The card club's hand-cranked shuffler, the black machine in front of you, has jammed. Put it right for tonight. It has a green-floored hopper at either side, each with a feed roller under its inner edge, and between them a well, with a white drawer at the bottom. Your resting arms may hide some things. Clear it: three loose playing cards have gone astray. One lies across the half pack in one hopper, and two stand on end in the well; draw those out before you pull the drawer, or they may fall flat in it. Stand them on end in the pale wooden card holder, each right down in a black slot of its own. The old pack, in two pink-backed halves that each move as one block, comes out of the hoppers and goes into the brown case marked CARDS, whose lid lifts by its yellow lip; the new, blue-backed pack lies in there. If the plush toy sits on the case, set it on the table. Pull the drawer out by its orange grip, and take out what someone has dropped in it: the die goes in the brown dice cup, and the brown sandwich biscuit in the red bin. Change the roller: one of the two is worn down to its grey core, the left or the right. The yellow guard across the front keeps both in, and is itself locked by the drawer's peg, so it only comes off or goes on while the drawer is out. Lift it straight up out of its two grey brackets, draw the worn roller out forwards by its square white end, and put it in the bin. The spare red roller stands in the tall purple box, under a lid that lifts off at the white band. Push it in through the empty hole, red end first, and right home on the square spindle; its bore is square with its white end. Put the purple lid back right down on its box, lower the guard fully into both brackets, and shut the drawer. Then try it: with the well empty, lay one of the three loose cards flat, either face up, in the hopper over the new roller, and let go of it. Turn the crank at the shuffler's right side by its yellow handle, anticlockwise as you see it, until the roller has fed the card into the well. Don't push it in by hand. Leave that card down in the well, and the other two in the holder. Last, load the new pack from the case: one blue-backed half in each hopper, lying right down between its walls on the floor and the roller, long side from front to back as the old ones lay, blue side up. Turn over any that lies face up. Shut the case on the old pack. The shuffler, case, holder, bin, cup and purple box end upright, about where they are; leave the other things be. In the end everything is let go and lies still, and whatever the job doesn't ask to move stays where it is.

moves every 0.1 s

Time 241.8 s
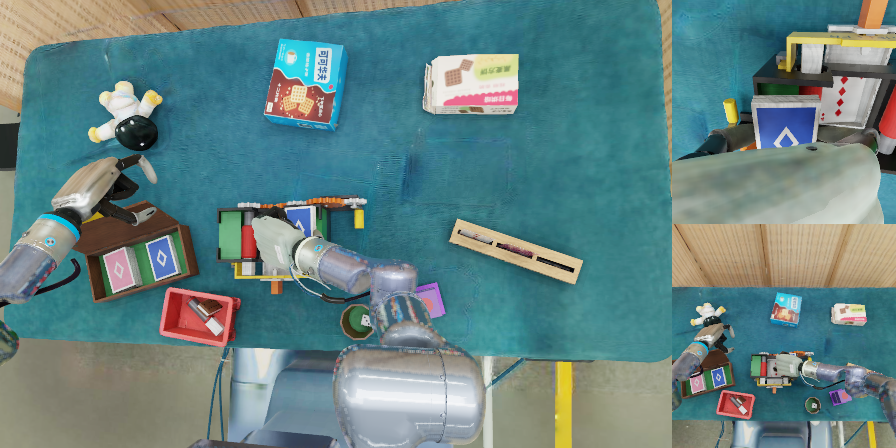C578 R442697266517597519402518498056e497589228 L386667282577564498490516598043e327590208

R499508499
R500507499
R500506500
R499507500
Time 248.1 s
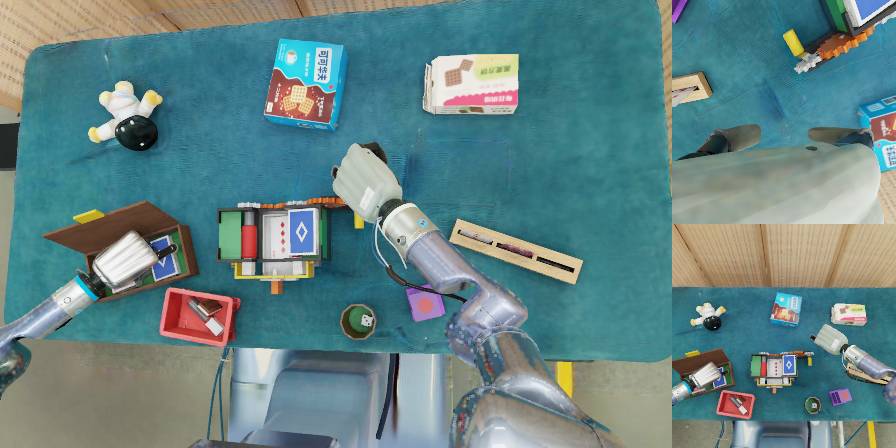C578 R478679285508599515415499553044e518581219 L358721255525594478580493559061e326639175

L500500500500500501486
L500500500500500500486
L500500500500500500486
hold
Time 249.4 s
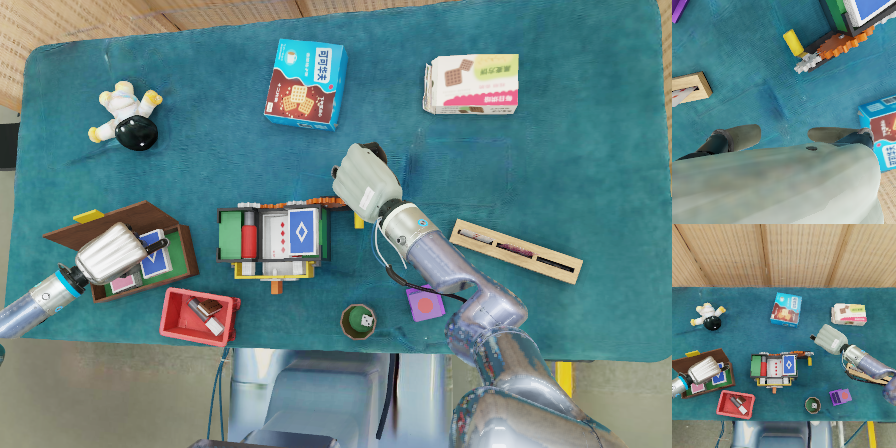C578 R478679285508599515415499553044e518581219 L365702258524594477582493556061e318627174

L537464519502509502490
L537466518502508503490
L540469516501508503490
L542471515501509504490
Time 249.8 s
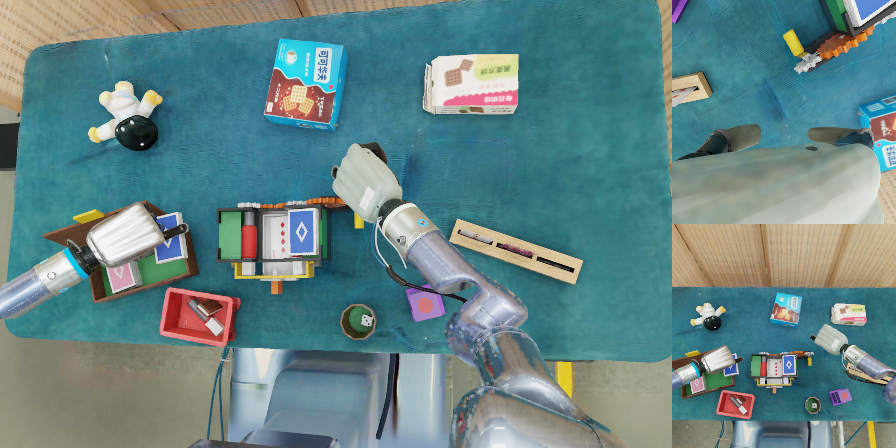C578 R478679285508599515415499553044e518581219 L382689265519595475588495547061e317617186

L538479511501508505490
L535487506500507505490
L533491504500506505490
L519494504501504503490
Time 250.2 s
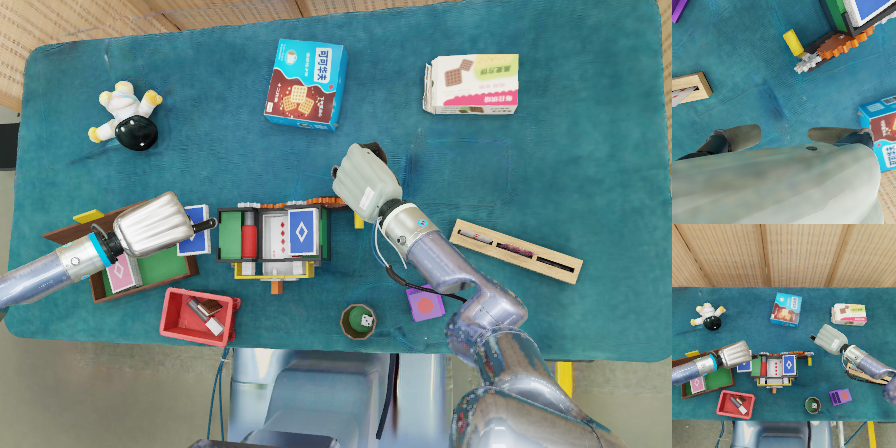C578 R478679285508599515415499553044e518581219 L396683267511596473592500539061e321608199

L517504501500504505490
L521513499499504507490
L524510499500505506490
L518509499500503505490
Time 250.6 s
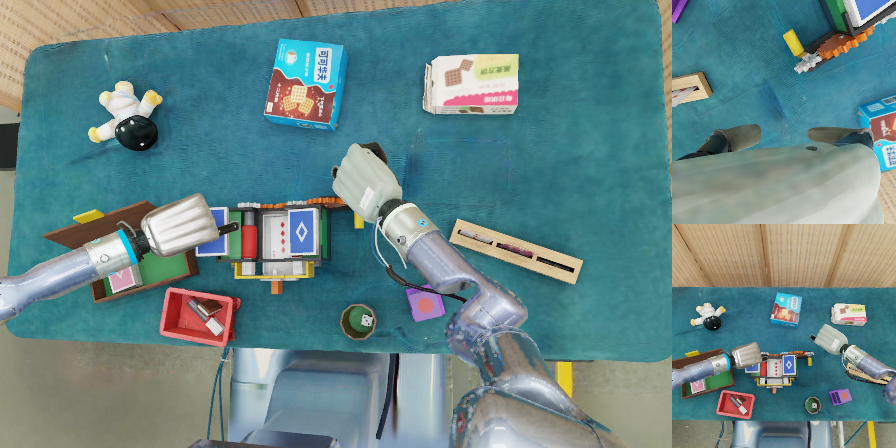C578 R478679285508599515415499553044e518581219 L404687267503596471594508534061e327605207

L511510500501502503490
L506511500
L503511500500500501490
L501509500
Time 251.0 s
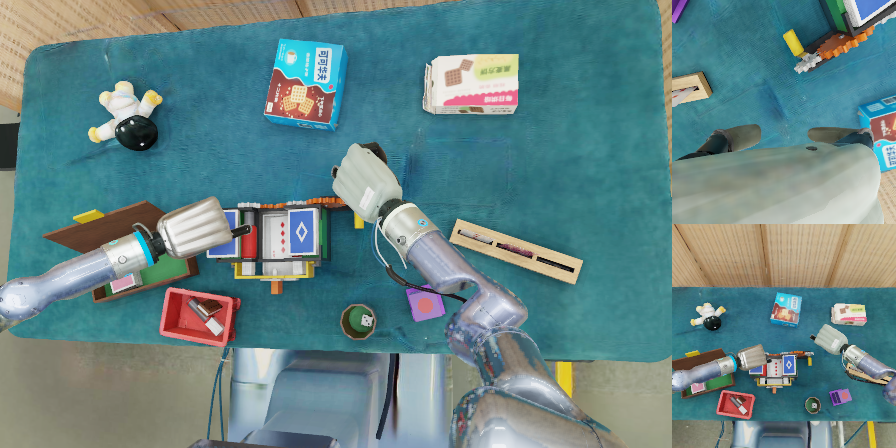C578 R478679285508599515415499553044e518581219 L407691266500596471594510533061e329606210

L502507501
L501507501500500501490
L501507501
L502506501
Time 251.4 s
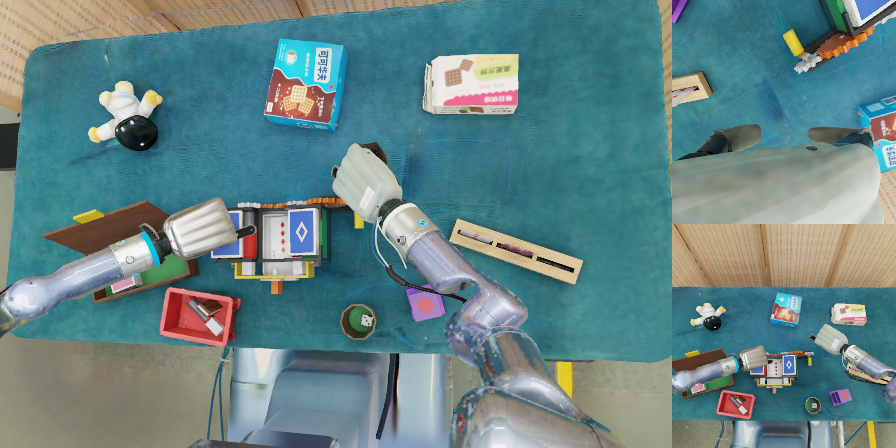C578 R478679285508599515415499553044e518581219 L407694266499596471594510533061e330608211

L501505501
L500502502
hold
hold
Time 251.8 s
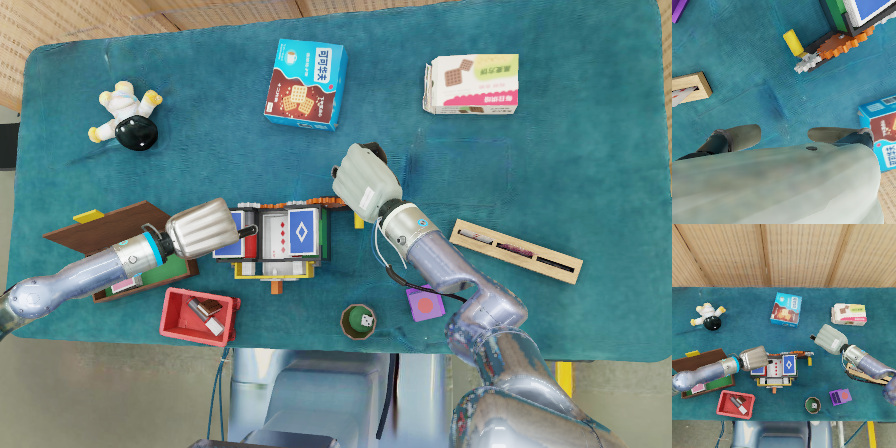C578 R478679285508599515415499553044e518581219 L408695266499596471594511533061e331608211

hold
L500501501500501501490
L500503501501502501490
L500505500
L500506500
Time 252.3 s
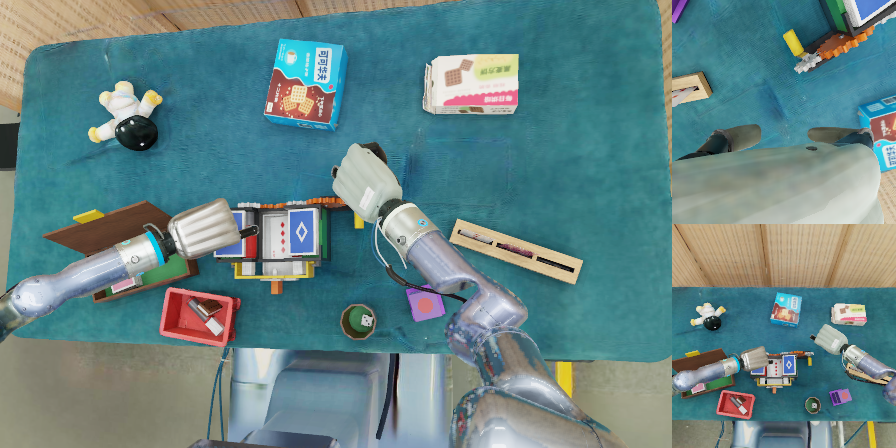C578 R478679285508599515415499553044e518581219 L408696266498596472594511531061e331609211

L500507501
L500505500
L500505500
L500506500
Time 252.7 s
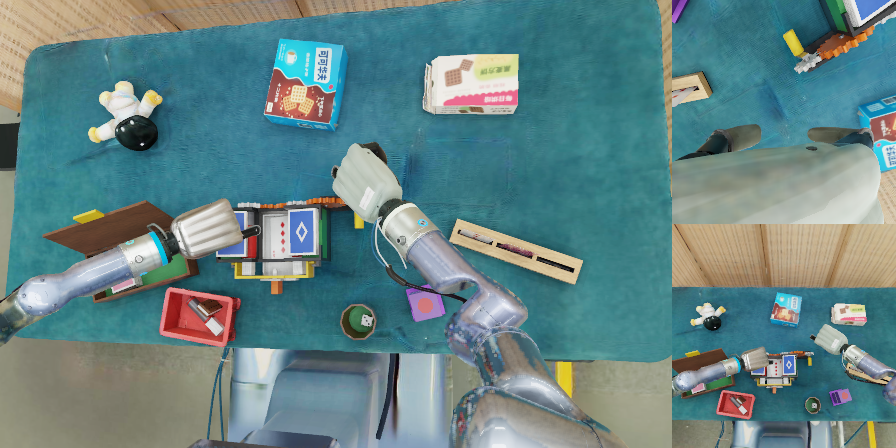C578 R478679285508599515415499553044e518581219 L408699267498596472594511531061e331612211

L500507500
L500506500
L500506500
L500506500
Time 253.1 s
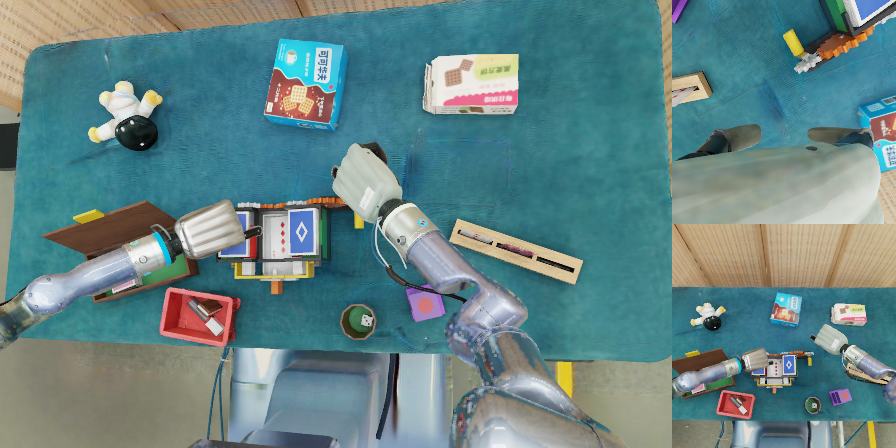C578 R478679285508599515415499553044e518581219 L408701266498596472594511531061e332615211

L500506500
L500506500
L500503500
hold
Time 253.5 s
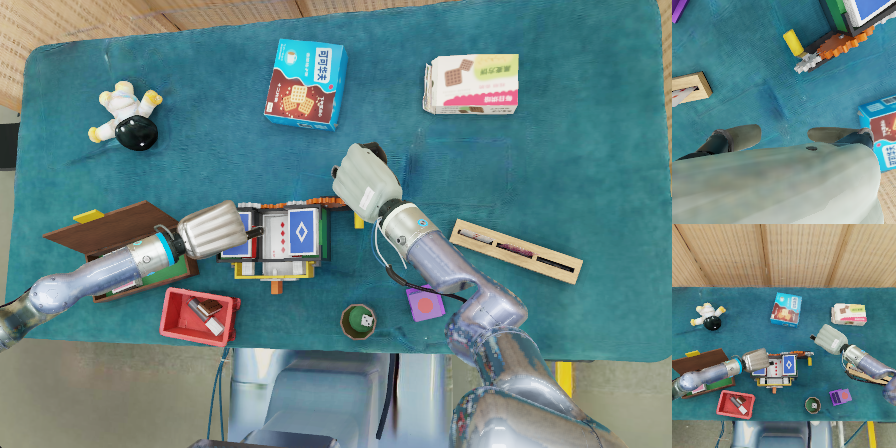C578 R478679285508599515415499553044e518581219 L408703267498596472594511531061e332616211

hold
hold
hold
hold
L500500500
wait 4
L500500500500500500522
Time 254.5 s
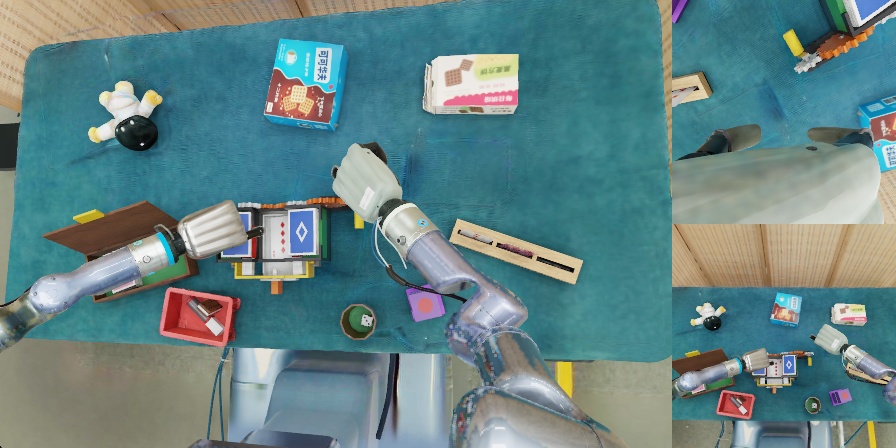C578 R478679285508599515415499553043e518581219 L408703267498596472594511531061e332616211

L500500500500500500522
L500500500500500500512
L501499500500500499505
hold
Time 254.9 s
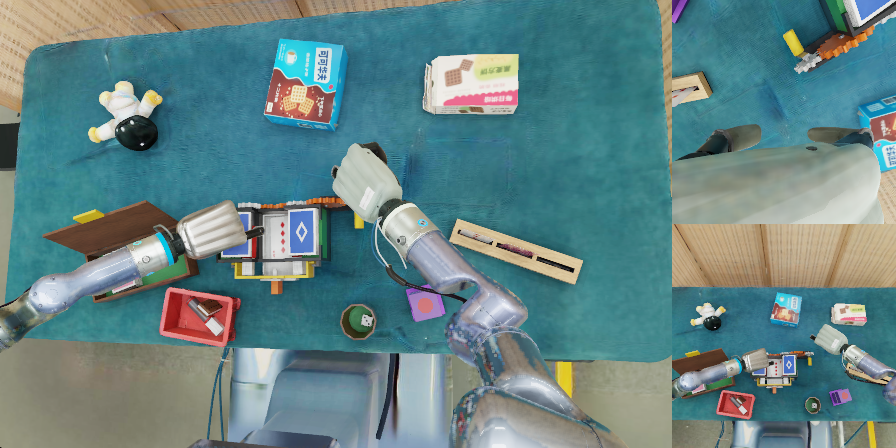C578 R478679285508599515415499553043e518581219 L408703267498596472594511531072e332616210

hold
hold
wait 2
L500486500
L499471500
